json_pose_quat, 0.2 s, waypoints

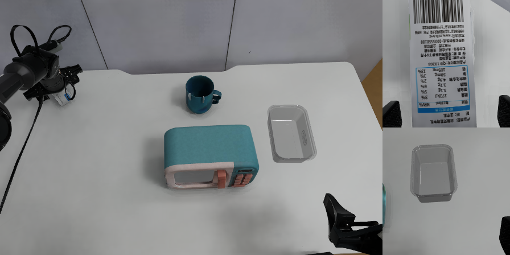R 110 -317 268, 82 -3 -56, -6 -100 -4, 100. L 550 340 52, 36 24 -90, 56 -83 0, 73. Camera 11 -30 720, 49 -3 -87, -6 -100 0
{"right": {"position": [0.110, -0.317, 0.268], "rotation": [0.003, -0.884, 0.035, -0.467], "gripper": 0.100}, "left": {"position": [0.550, 0.340, 0.052], "rotation": [0.065, -0.931, -0.288, -0.213], "gripper": 0.073}}

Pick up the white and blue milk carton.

{"right": {"position": [0.120, -0.314, 0.268], "rotation": [0.001, -0.876, 0.000, -0.482]}, "left": {"position": [0.548, 0.344, 0.047], "rotation": [0.070, -0.927, -0.302, -0.210], "gripper": 0.063}}
